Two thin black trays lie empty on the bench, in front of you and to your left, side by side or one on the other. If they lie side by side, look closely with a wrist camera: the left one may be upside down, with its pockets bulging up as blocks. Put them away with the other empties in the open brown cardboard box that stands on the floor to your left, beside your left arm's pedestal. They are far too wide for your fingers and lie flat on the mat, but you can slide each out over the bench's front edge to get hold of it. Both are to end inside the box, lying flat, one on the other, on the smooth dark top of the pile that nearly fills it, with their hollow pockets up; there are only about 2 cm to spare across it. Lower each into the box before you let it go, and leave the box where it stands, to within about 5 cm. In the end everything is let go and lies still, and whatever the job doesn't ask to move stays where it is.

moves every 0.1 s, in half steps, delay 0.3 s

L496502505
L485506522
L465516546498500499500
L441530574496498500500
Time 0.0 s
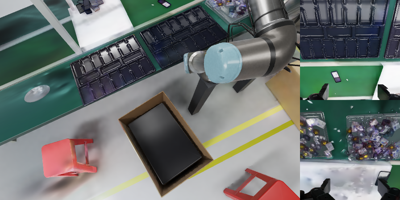C568 R695625539482587545409503458087 L528626463479588544409498460087

L409548601494498499500
L373572620492498498500
L334602632493496497500
L295634631493496497500
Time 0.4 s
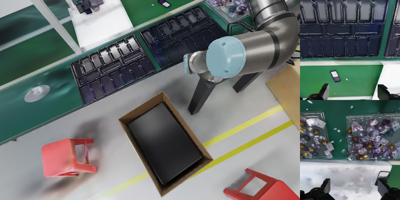C568 R695625539482587545409503458087 L525628468479588543409498460087

L330612599495498497500
L303638587495498496500
L276668568
L317640547
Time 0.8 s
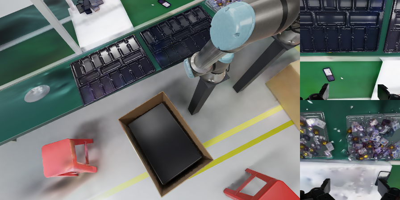C568 R695625539482587545409503458087 L508639483479590539409497458087

L287674531497496496500
L341632514
L311668498
L289700474
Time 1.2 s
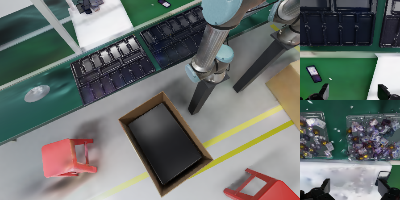C568 R695625539482587545409503458087 L484656492480591538409498458087

L327668472
L312694449501498498500
L366644457
L355666437
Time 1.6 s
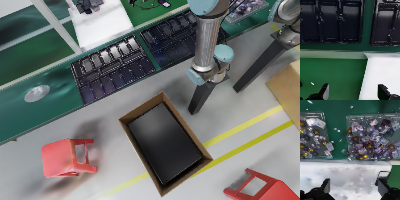C568 R695625539482587545409503458087 L462675493481591536410498457087

L355678423503498499500
L358686412
L374674410503498499500
L405638425
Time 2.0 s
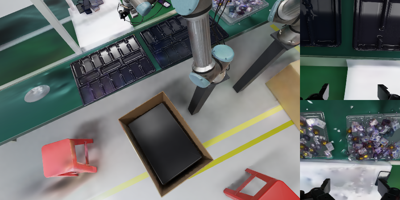C568 R695625539482587545409503458087 L442696487481591536410499456087

L438592449
L463554470
L481528484
L490514493
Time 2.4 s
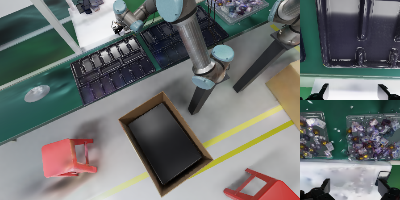C568 R695625539482587545409503458087 L427716477481591537411500455087

L495508497
L498504499
hold
hold
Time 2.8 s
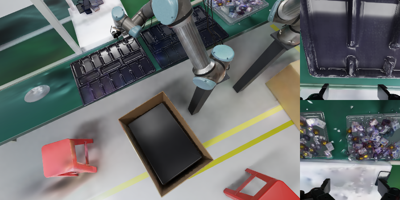C568 R695625539482587545409503458087 L424721474481591537411500455087

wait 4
L501508507
L499520511
L497530516
L498532514
L494534517
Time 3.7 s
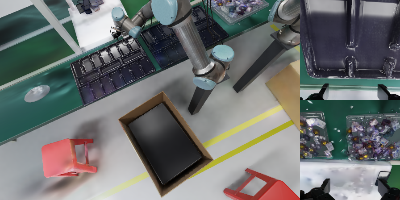C568 R695625539482587545409503458087 L424721474481591537411500455087

L492538516
L492538516
L491532514
L493526510
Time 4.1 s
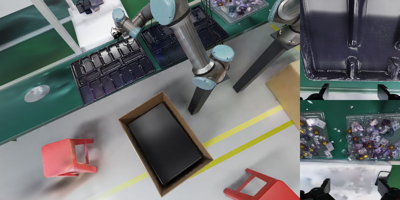C568 R695625539482587545409503458087 L424725476481591537411500455087

L496518505
L498512499
L502506496
L503504495
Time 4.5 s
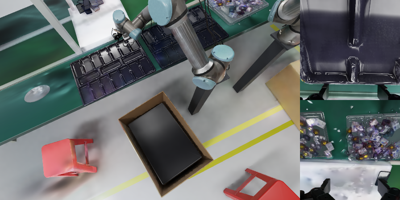C568 R695625539482587545409503458087 L423729478481591537411500455087

L504504491
L507502490
L509502486500502500500
L509498485
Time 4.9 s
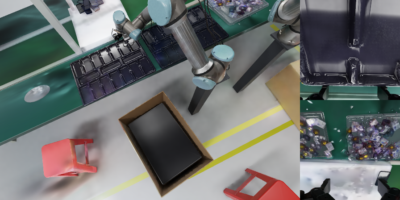C568 R695625539482587545409503458087 L423729478481591538411500455087

L510498483500504500500
L510498483
L513498482500506500500
L513498482
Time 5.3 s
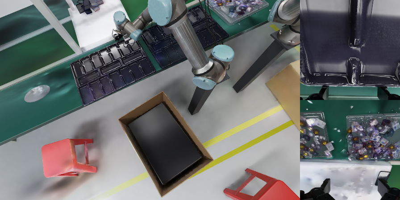C568 R695625539482587545409503458087 L424730476481591538410500456087

L514498480500506500500
L514498480
L515498478500506500500
L515498478
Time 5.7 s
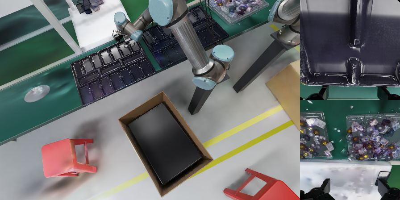C568 R695625539482587545409503458087 L426729475482591538409500458087

L515498478500506500500
L515498476500506500500
L515498478500506500500
L515498478500506500500
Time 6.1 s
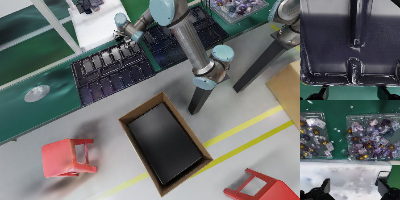C568 R695625539482587545409503458087 L427729473483591538409500460087

L515498478500506500500
L515500476500506500500
L515500476500506500500
L515500476500506500500
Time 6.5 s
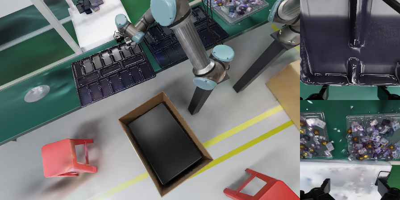C568 R695625539482587545409503458087 L429729470484591539408500462087

L514498475500506500500
L513498477500506500500
L513498477500506500500
L513500477500506500500
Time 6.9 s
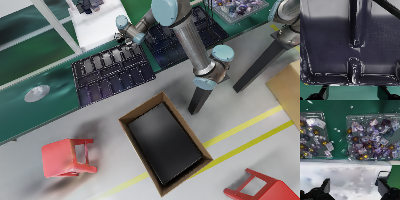C568 R695625539482587545409503458087 L431729468485591539407500464087

L514500475500506500500
L514500475500506500500
L514500475500506500500
L514500475500506500500
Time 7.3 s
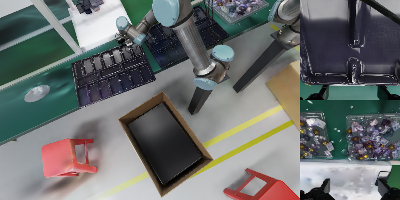C568 R695625539482587545409503458087 L433729465486591540406500467087

L514500475500506500500
L514500475500506500500
L514500475500506500500
L514498475500506500500
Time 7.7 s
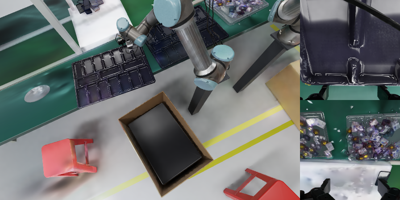C568 R695625539482587545409503458087 L434729463487591540405500469087

L513498477500506500500
L513498477500506500500
L514500475500506500500
L512500475500506500500
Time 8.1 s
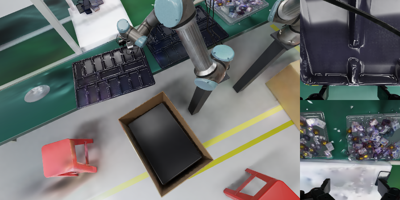C568 R695625539482587545409503458087 L436729460488591541404500472087

L512502475500506500500
L513502473499506497500
L513502473499506497500
L515502474499506497500
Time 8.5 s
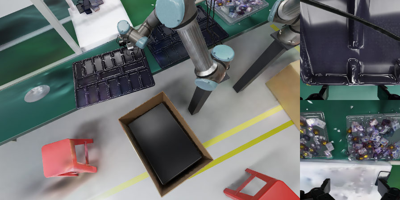C568 R695625539482587545409503458087 L438728458489590541403499474087

L515504474
L515504474498506499500
L513504473
L513504473498506499500
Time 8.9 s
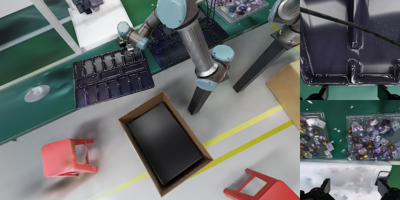C568 R695625539482587545409503458087 L439728455490590542403500477088

L511504476
L511506476
L510506478
L510506478498504499500
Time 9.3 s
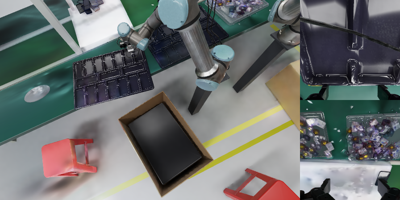C568 R695625539482587545409503458087 L440727453491590542402500479088

L508506482
L508506484
L508506484
L508506484
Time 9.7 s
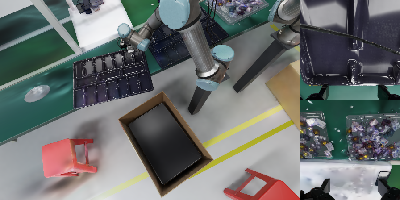C568 R695625539482587545409503458087 L441727451491590542402499481088

L508506484499502497500
L507506486
L507506486
L507506486
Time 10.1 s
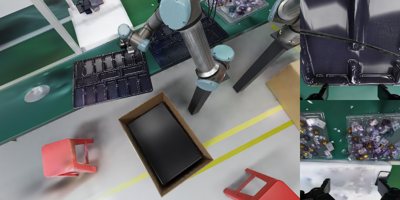C568 R695625539482587545409503458087 L442727450492591542402499482088

L507506486
L504506486
L503502493
L502498501
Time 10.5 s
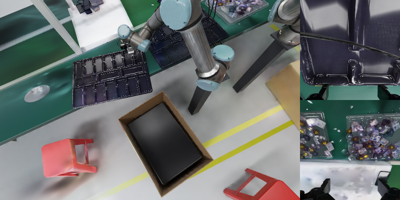C568 R695625539482587545409503458087 L442727449492590542401499483088

hold
hold
hold
hold
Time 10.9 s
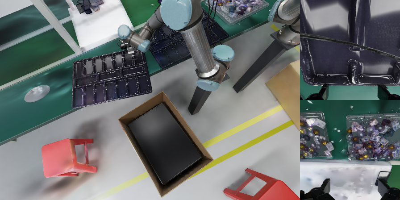C568 R695625539482587545409503458087 L443727449493591542401500483088

hold
hold
hold
L495508506
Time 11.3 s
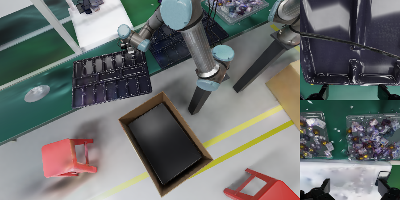C568 R695625539482587545409503458087 L443727449493591541402500483088

L492516512
L491520515
L495520511
L497516505
L499510497
L501508494
L502506490
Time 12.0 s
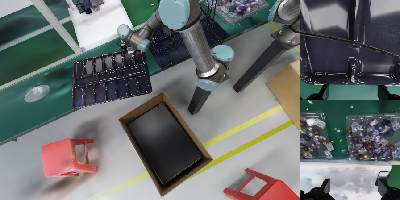C568 R695625539482587545409503458087 L442729450493591541402500483088

L504504486
L507504486500502500500
L508504482
L508502482500504500500
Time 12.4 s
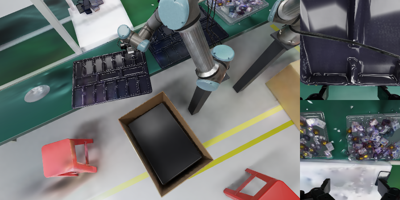C568 R695625539482587545409503458087 L442729450493591541401500483088

L509500480
L510500478500506500500
L511500476
L511500476
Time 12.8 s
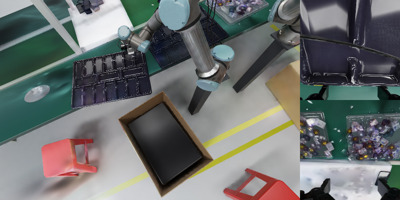C568 R695625539482587545409503458087 L442729449493591542401500484088

L510500474500506500500
L510500474
L510500474500506500500
L511500472500506500500
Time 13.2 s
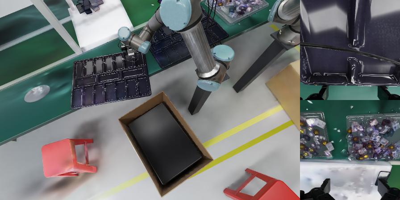C568 R695625539482587545409503458087 L443729446494591542401500486088

L513502473500506500500
L513502473500506500500
L510502474500506500500
L510502474501506498500
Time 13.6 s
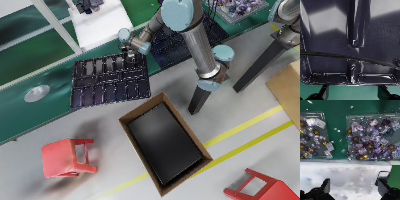C568 R695625539482587545409503458087 L444729444495591542401500488088

L510502474501506498500
L510502474501506498500
L511502472498506499500
L511502472498506499500
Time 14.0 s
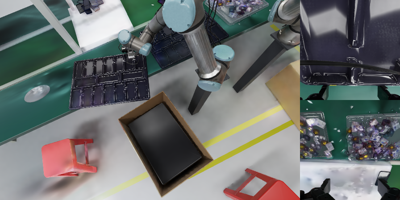C568 R695625539482587545409503458087 L446729441496591542400500491088

L511502472498506499500
L511502472500506500500
L511502472500506500500
L511502472500506500500
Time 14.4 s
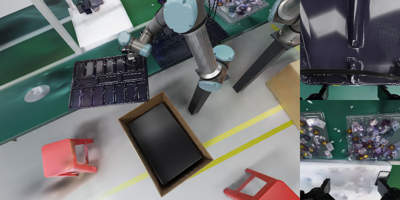C568 R695625539482587545409503458087 L447728438497591542400500493088

L511504472500506500500
L509504471498506499500
L509504471498506499500
L509504471499506497500
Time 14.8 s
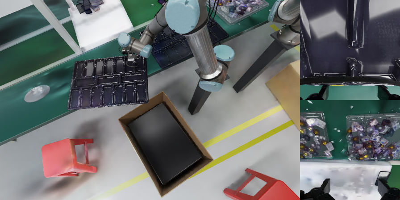C568 R695625539482587545409503458087 L448728435498591542400500496088

L510504469
L510504469499506497500
L510506469
L512506470498506499500
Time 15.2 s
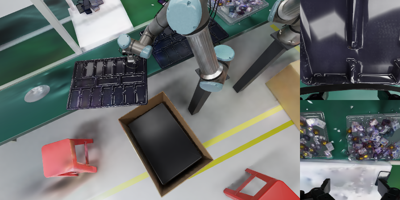C568 R695625539482587545409503458087 L448728433499591542400499499088

L512506470
L512506470498506499500
L510506469
L511506468499506497500
